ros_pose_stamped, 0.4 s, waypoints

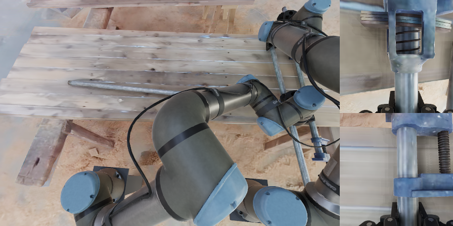R 779 -483 20, 25 2 -97, 5 -100 -1, 26. L 329 -509 21, 5 -41 -91, 5 -91 41, 25. Camera 67 -1 758, 36 7 -93, 8 -100 -4
right_pose: {position: {x: 0.7790, y: -0.4835, z: 0.0196}, orientation: {x: -0.992, y: -0.023, z: -0.126, w: 0.006}}
right_gripper: {position: 0.0261}
left_pose: {position: {x: 0.3288, y: -0.5090, z: 0.0209}, orientation: {x: 0.977, y: 0.027, z: 0.018, w: 0.210}}
left_gripper: {position: 0.0254}

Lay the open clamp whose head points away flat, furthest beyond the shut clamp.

right_pose: {position: {x: 0.7799, y: -0.4615, z: 0.0386}, orientation: {x: -0.991, y: -0.023, z: -0.131, w: 0.006}}
right_gripper: {position: 0.0002}
left_pose: {position: {x: 0.3309, y: -0.4888, z: 0.0410}, orientation: {x: 0.976, y: 0.027, z: 0.022, w: 0.215}}
left_gripper: {position: 0.0000}
